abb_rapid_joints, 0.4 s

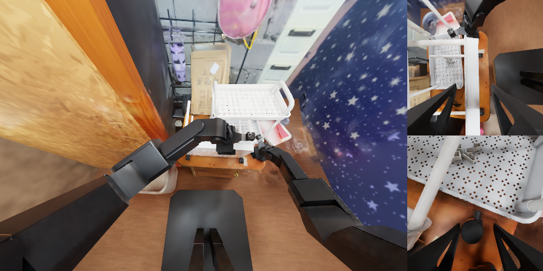R joints -7 21 6 -56 -10 26 27, 516 -307 20, 51 20 -84, 38 -93 1, 63. L joints 29 -8 -54 96 28 -38 -76, 434 -96 265, 13 -45 -88, -98 9 -19, 66. Torso joints 40. Base. Camera 217 24 721, 50 0 -87, 0 -100 0
T_ROB_R: MoveAbsJ [-7.1,21.1,6.5,-55.9,-9.6,25.9,26.6], vmax, fine, tool0;
T_ROB_R: g_MoveTo 62.8;
T_ROB_L: MoveAbsJ [29.1,-7.7,-54.2,96.1,27.7,-38.3,-76.1], vmax, fine, tool0;
T_ROB_L: g_MoveTo 66.1;
Set_torso [40.0];
Set_base [0.0,0.0,0.0];

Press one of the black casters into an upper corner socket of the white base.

T_ROB_R: MoveAbsJ [-4.9,17.4,3.3,-59.0,-9.6,17.6,30.2], vmax, fine, tool0;
T_ROB_R: g_MoveTo 63.8;
T_ROB_L: MoveAbsJ [30.2,-7.5,-57.2,90.7,24.6,-37.9,-70.2], vmax, fine, tool0;
T_ROB_L: g_MoveTo 51.5;
Set_base [-0.1,0.0,0.0];
